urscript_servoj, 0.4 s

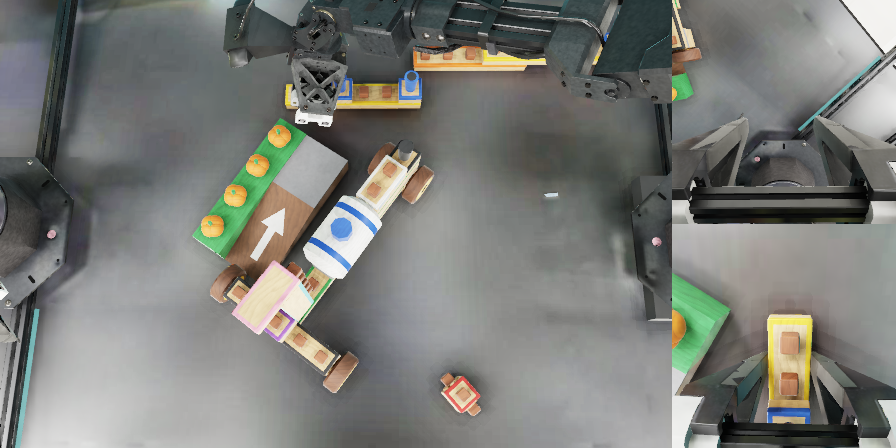R joints -25 43 -20 8 56 -28, 215 59 20, -2 23 -97, 100 0 -2, 31. L joints -45 -31 24 0 85 0, -165 297 291, -15 -15 -98, -72 70 0, 50. Camera -167 -22 774, 25 5 -97, 3 -100 -4
servoj([-0.4405, 0.7485, -0.3534, 0.1379, 0.9752, -0.4919]) # right
rq_move(126) # right
servoj([-0.7807, -0.5439, 0.4197, -0.0007, 1.4784, -0.0033]) # left
rq_move(48) # left

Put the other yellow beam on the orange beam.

servoj([-0.4671, 0.4708, -0.2344, 0.1314, 1.0371, -0.4767]) # right
rq_move(255) # right
